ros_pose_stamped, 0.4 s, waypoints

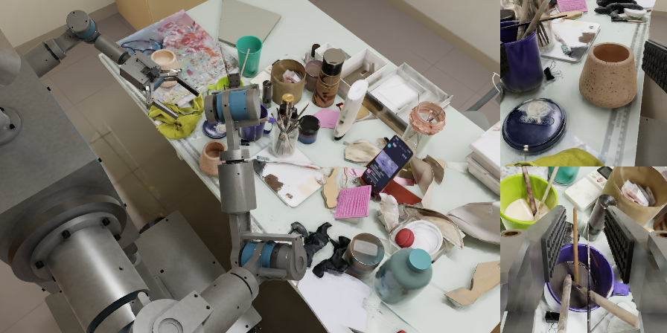R 553 131 190, 61 46 -65, 73 -65 22, 29. L 407 215 144, 31 -90 -31, -94 -33 0, 93. Camera 54 -508 1086, 33 41 -85, 78 -62 0
right_pose: {position: {x: 0.5532, y: 0.1306, z: 0.1904}, orientation: {x: -0.808, y: -0.413, z: -0.414, w: 0.073}}
right_gripper: {position: 0.0295}
left_pose: {position: {x: 0.4072, y: 0.2148, z: 0.1436}, orientation: {x: 0.661, y: -0.468, z: 0.478, w: 0.340}}
left_gripper: {position: 0.0926}

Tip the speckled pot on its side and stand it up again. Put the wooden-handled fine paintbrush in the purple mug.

right_pose: {position: {x: 0.5483, y: 0.1268, z: 0.2590}, orientation: {x: -0.809, y: -0.411, z: -0.413, w: 0.076}}
right_gripper: {position: 0.0299}
left_pose: {position: {x: 0.4072, y: 0.2148, z: 0.1436}, orientation: {x: 0.662, y: -0.471, z: 0.475, w: 0.339}}
left_gripper: {position: 0.0934}
